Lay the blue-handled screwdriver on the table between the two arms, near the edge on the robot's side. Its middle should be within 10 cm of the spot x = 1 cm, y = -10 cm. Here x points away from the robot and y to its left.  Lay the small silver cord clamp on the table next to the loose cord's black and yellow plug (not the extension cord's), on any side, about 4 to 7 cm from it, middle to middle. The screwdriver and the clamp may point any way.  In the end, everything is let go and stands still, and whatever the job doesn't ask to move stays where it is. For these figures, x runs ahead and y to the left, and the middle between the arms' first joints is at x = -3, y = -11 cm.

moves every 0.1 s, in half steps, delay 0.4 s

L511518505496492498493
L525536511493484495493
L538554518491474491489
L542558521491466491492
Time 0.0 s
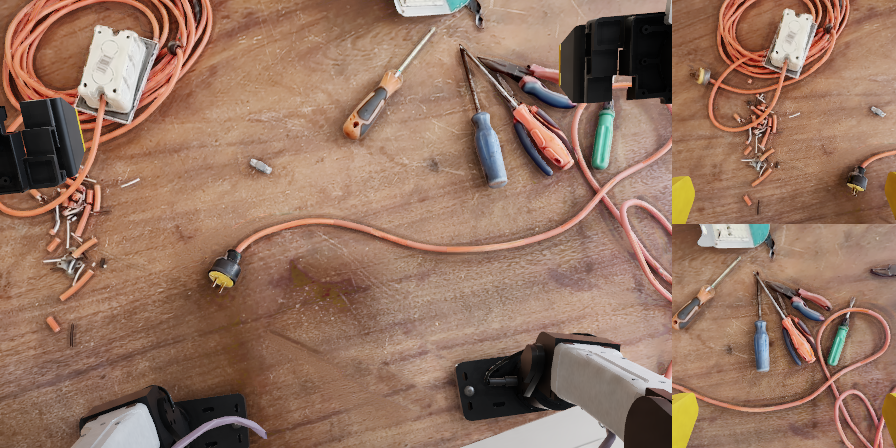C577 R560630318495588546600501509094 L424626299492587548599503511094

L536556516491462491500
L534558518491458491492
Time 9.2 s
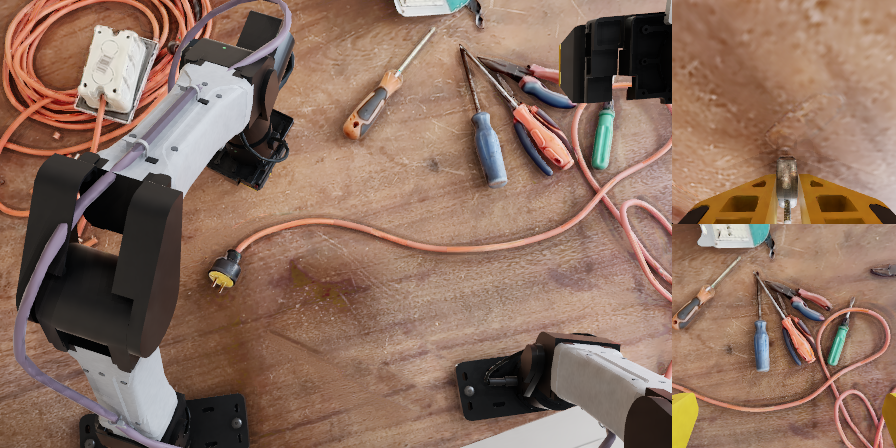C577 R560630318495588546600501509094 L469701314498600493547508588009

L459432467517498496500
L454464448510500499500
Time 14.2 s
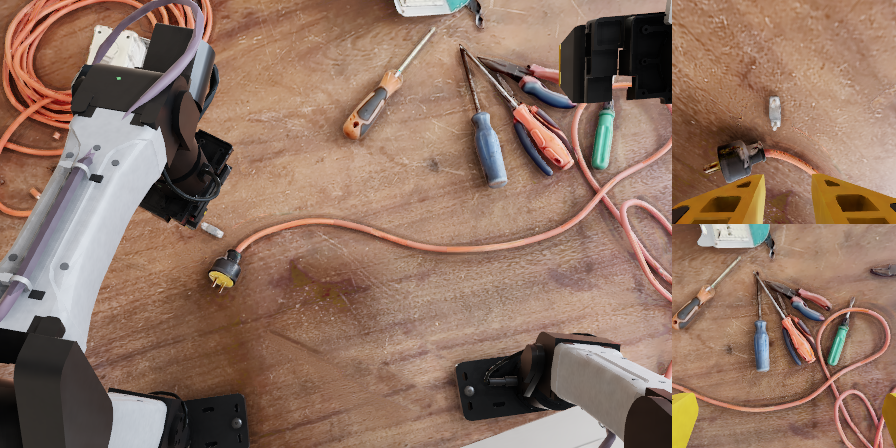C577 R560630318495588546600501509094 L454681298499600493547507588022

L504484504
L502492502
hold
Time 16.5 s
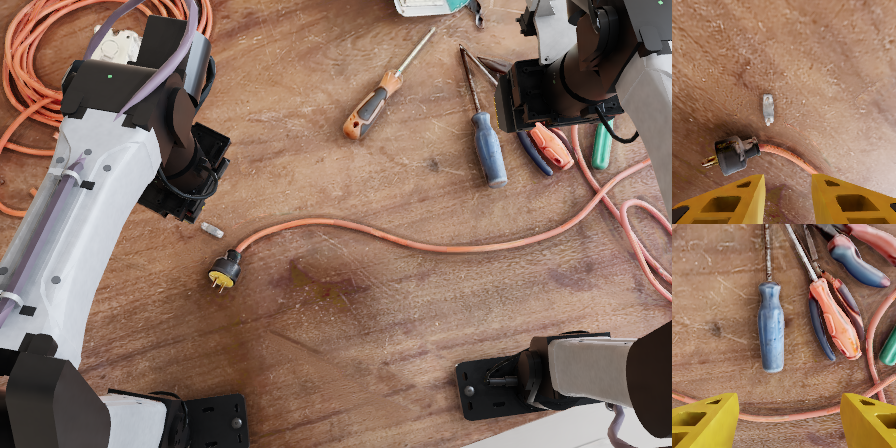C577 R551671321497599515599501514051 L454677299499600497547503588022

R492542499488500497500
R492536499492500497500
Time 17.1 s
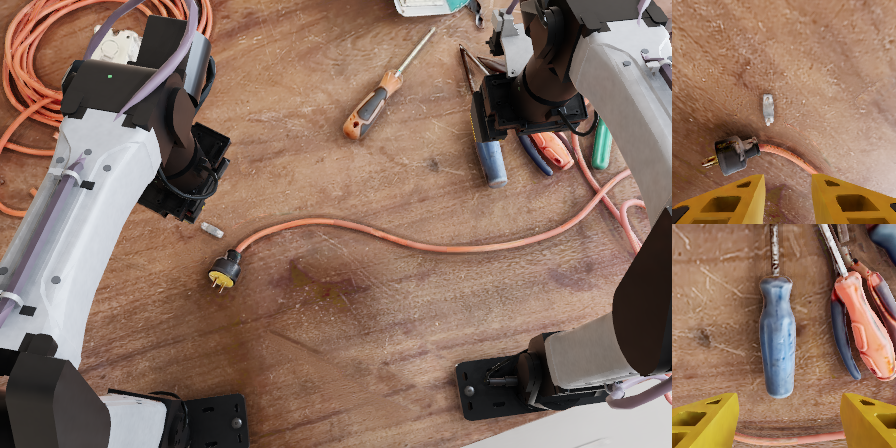C577 R548684322499600503599501515051 L454677299499600497547503588022

R494526499494500497500
R496520500
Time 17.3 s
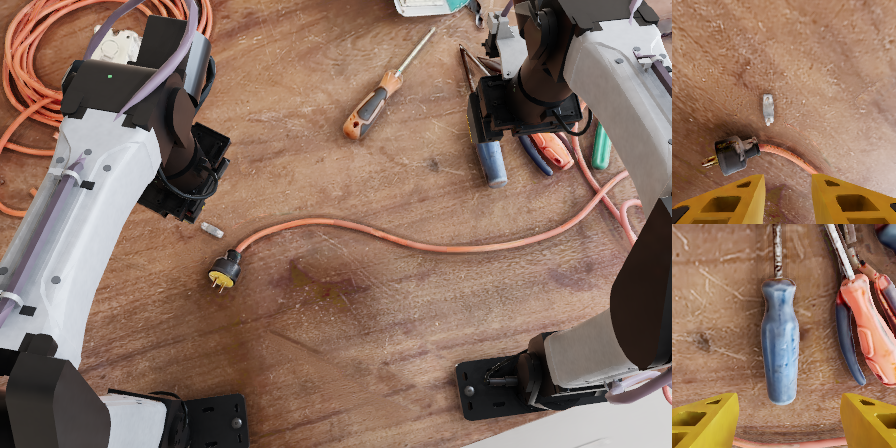C577 R548686322499600503599501515051 L454677299499600497547503588022

R496514498
R496510496
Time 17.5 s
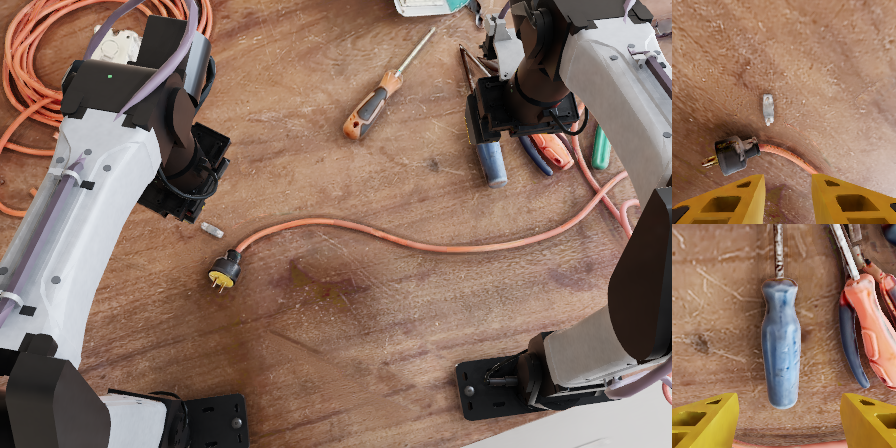C577 R547688322499600500599501515051 L454677299499600497547503588022

R496510496
R498510496
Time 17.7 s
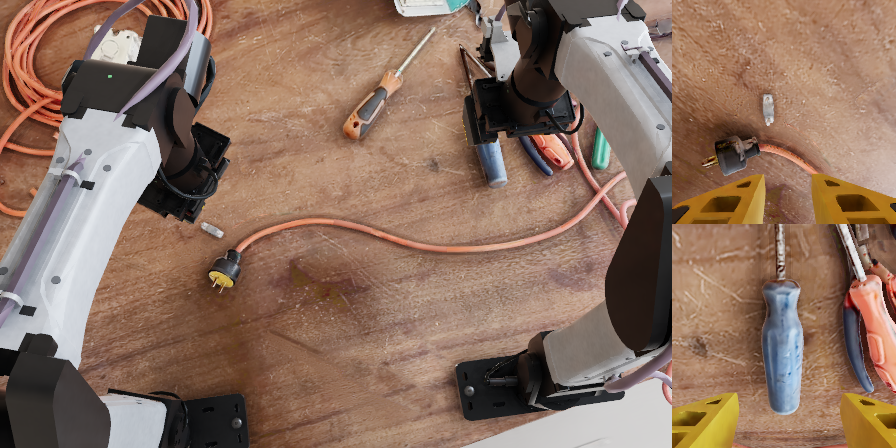C577 R547689322499600500599501515051 L454677299499600497547503588022

R498510496
R498508496
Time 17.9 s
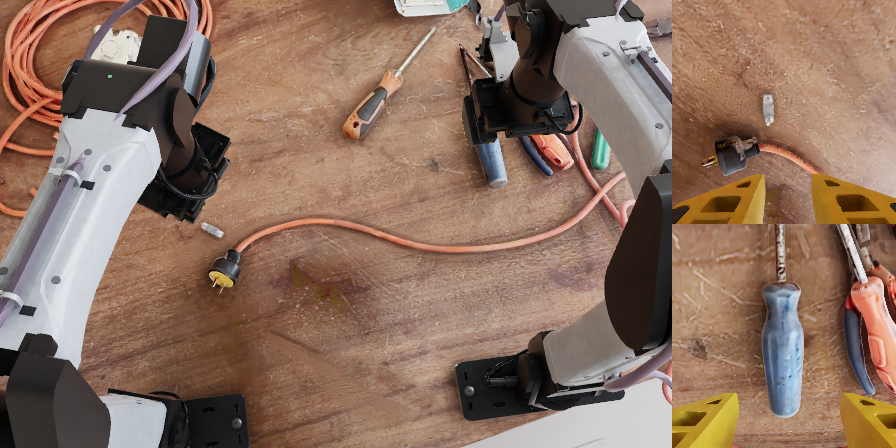C577 R547690322499600499599501515051 L454677299499600497547503588022

R500504498
hold
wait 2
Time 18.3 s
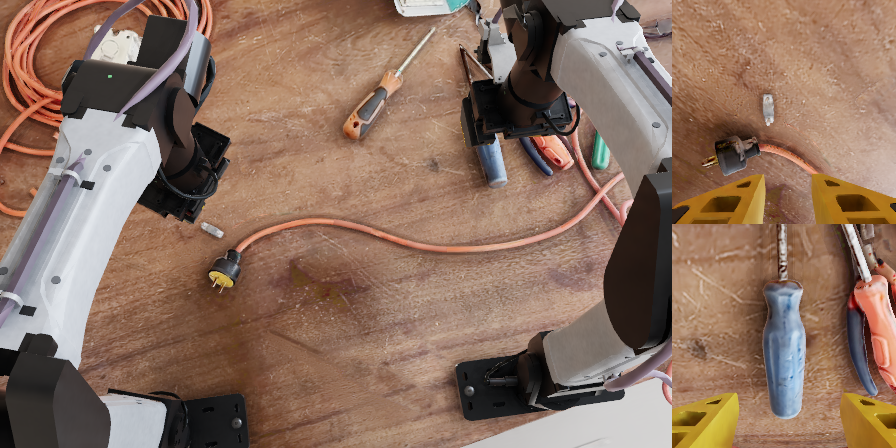C577 R547690322500600499599500515051 L454677299499600497547503588022

R499514492
R500526484
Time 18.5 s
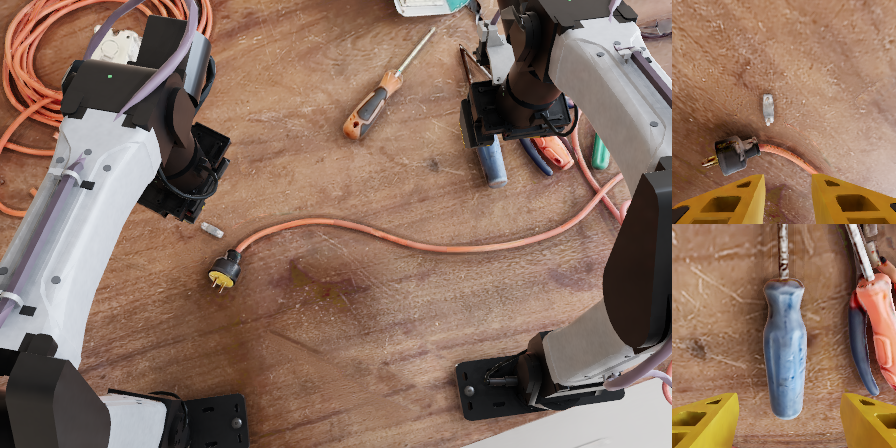C577 R547691322500600499599500515051 L454677299499600497547503588022

R500538480
R499536488
R499532494
R499528494
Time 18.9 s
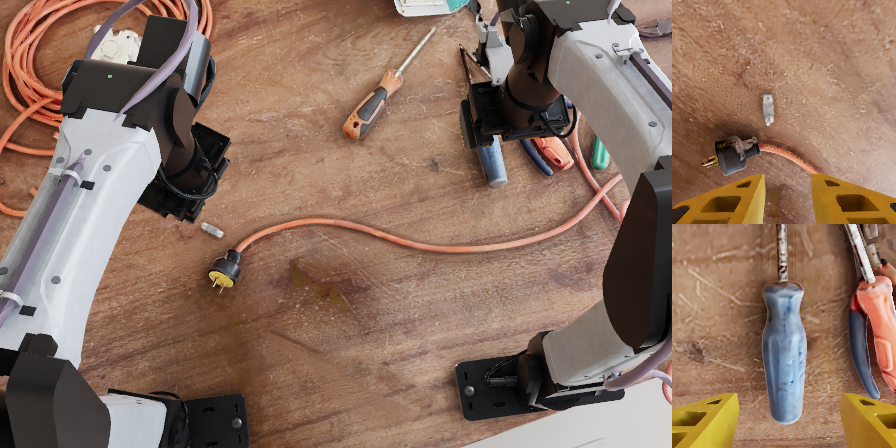C577 R547691322500600499599500515051 L454677299499600497547503588022

R499524494
R498520496
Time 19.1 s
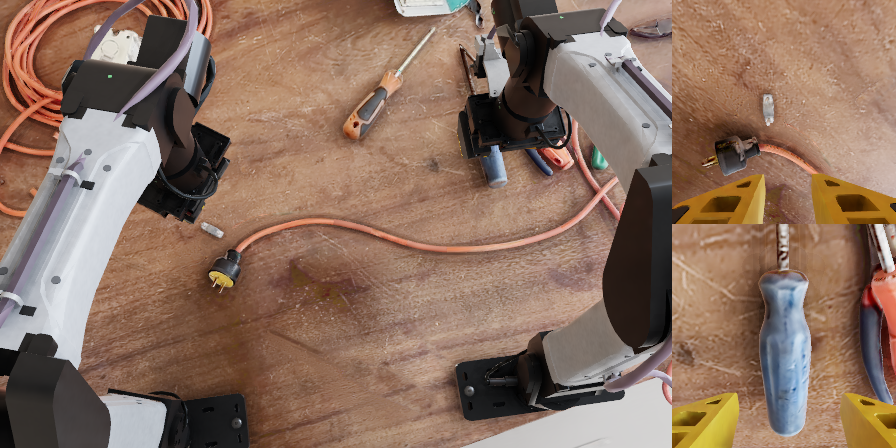C577 R547695320500600498599500515051 L454677299499600497547503588022

R500516498
R500516498
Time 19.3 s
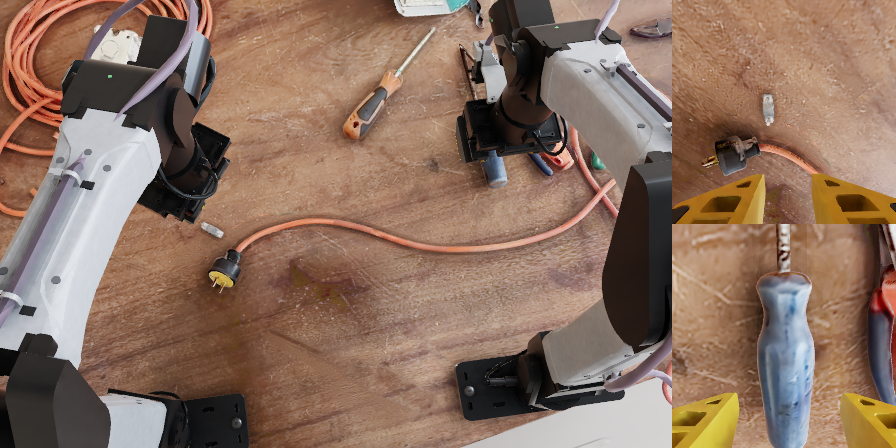C577 R547699320500600499599500515051 L454677299499600497547503588022

R500516498
R500516500
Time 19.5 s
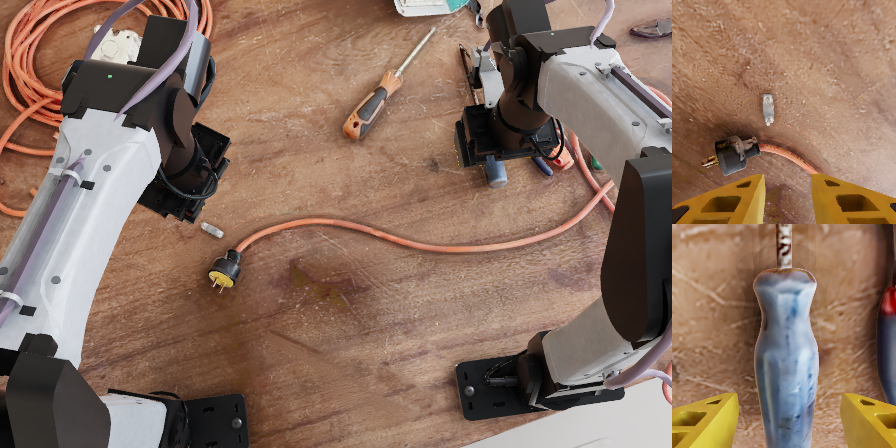C577 R547701319500600499599500515051 L454677299499600497547503588022

R500512498
R500506500
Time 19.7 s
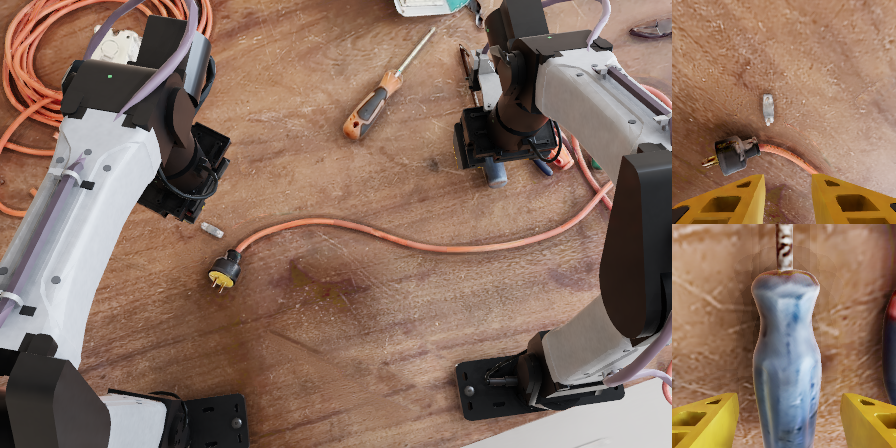C577 R547702319500600499599500515051 L454677299499600497547503588022

hold
hold
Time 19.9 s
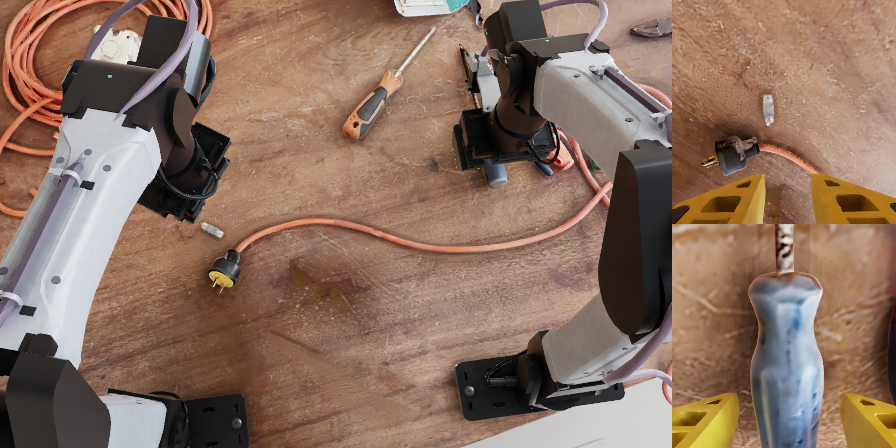C577 R547704319500600499599500515051 L454677299499600497547503588022

hold
hold
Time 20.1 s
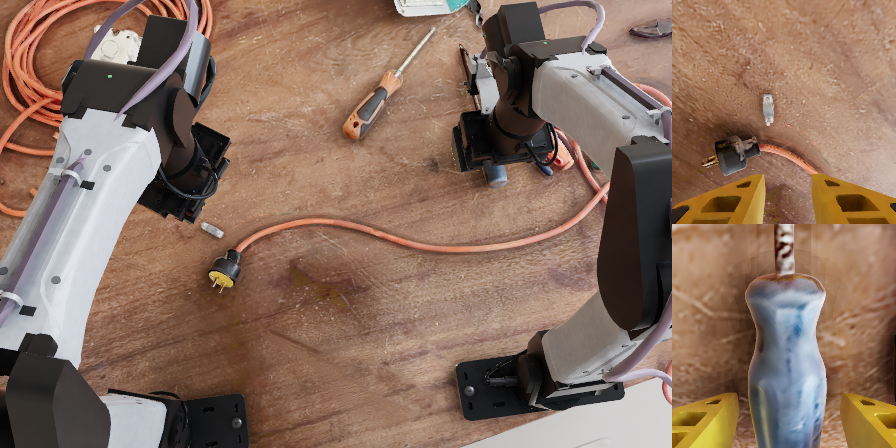C577 R547705319500600499599500515051 L454677299499600497547503588022

R500498502500500500460
R500498500500500500460
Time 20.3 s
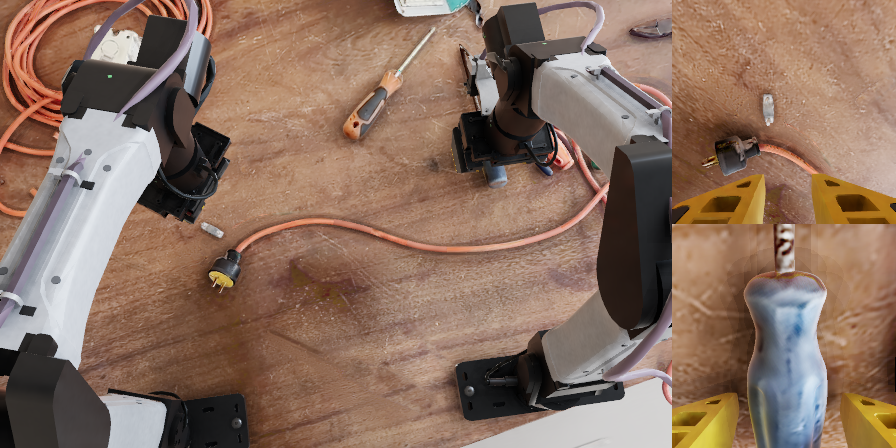C577 R547705319500600498599500515051 L454677299499600497547503588022

R500498502500500500470
R500498502500500500472
R500498502500500500472
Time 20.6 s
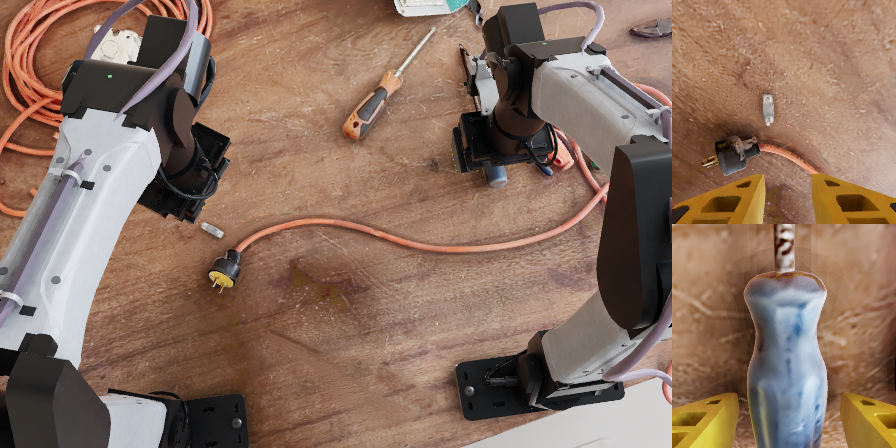C577 R547705319500600498599500515041 L454677299499600497547503588022

R500498502500500500472
hold
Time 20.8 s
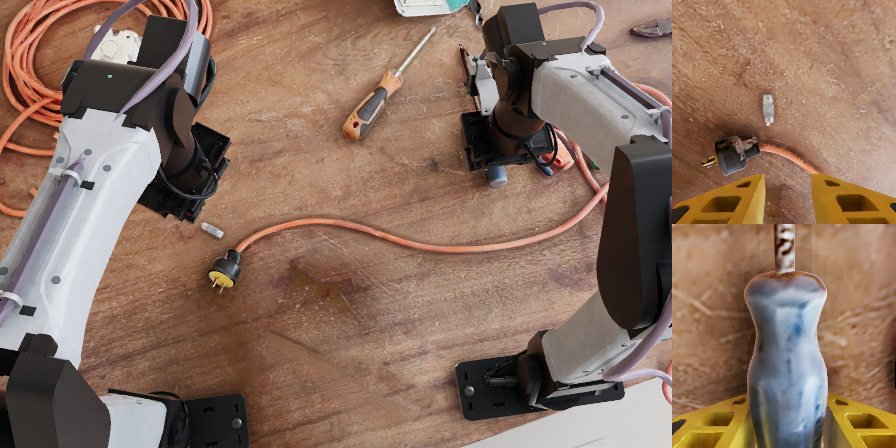C577 R547705319500600498599500515029 L454677299499600497547503588022

hold
hold
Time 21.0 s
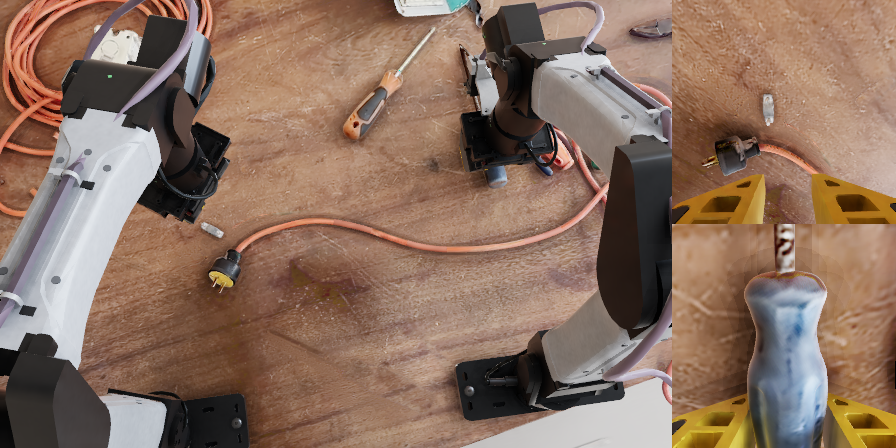C577 R547705319500600498599500515029 L454677299499600497547503588022

hold
R499496492500494500490
R496494479500488500490
R495492469500482500490
R495492459500478500490
R496480465502482502490
R499468478502488502490
R499452490504494502490
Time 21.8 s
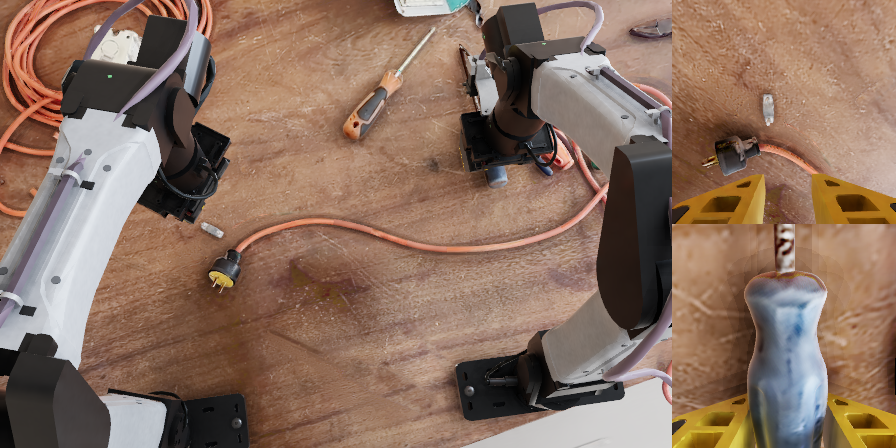C577 R547705318501600498599499516029 L454677299499600497547503588022

R496440498506496503490
R493410509510496503490
